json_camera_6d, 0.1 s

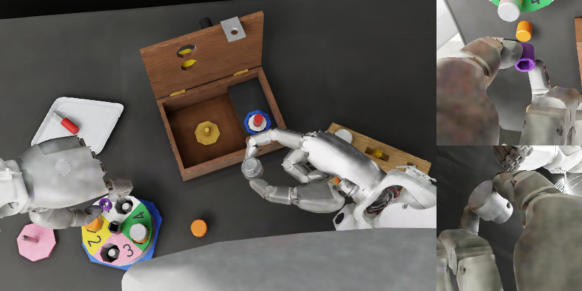R 49 34 687, -94 19 27, 10 94 -32, 26, tips -46 -81 195, -45 -114 195, -22 -77 97, -3 -81 91, 17 -86 82. L -161 85 720, 11 35 93, 71 -68 17, 12, tips -39 91 190, -39 111 191, -17 81 98, 1 83 91, 21 85 83. Camera 899, 0 -27 -96
{"right": {"position": [0.049, 0.034, 0.687], "rotation": [0.312, 0.276, 0.909, 0.104, 0.941, -0.321], "gripper": 0.026, "thumb": [-0.046, -0.081, 0.195], "index": [-0.045, -0.114, 0.195], "middle": [-0.022, -0.077, 0.097], "ring": [-0.003, -0.081, 0.091], "little": [0.017, -0.086, 0.082]}, "left": {"position": [-0.161, 0.085, 0.720], "rotation": [-0.694, -0.644, 0.323, 0.712, -0.681, 0.171], "gripper": 0.012, "thumb": [-0.039, 0.091, 0.190], "index": [-0.039, 0.111, 0.191], "middle": [-0.017, 0.081, 0.098], "ring": [0.001, 0.083, 0.091], "little": [0.021, 0.085, 0.083]}}

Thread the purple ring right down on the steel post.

{"right": {"position": [0.049, 0.034, 0.687], "rotation": [0.312, 0.275, 0.909, 0.104, 0.941, -0.321], "gripper": 0.000, "thumb": [-0.046, -0.081, 0.195], "index": [-0.045, -0.114, 0.195], "middle": [-0.022, -0.077, 0.097], "ring": [-0.003, -0.081, 0.091], "little": [0.017, -0.086, 0.082]}, "left": {"position": [-0.217, 0.105, 0.741], "rotation": [-0.734, -0.622, 0.272, 0.675, -0.713, 0.189], "gripper": 0.000, "thumb": [-0.039, 0.091, 0.190], "index": [-0.039, 0.111, 0.191], "middle": [-0.018, 0.081, 0.098], "ring": [0.001, 0.083, 0.091], "little": [0.021, 0.085, 0.083]}}
